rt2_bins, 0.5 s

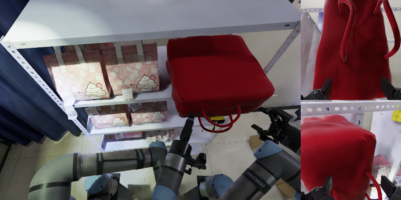R 213 -391 1515, 79 52 -34, -38 -2 -93, 88. L 201 -135 1515, 93 -38 1, 1 -1 -100, 88. Camera -114 -5 2126, 55 5 -83, 3 -100 -4

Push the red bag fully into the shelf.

0 127 130 129 127 128 128 0 128 126 130 129 129 128 0
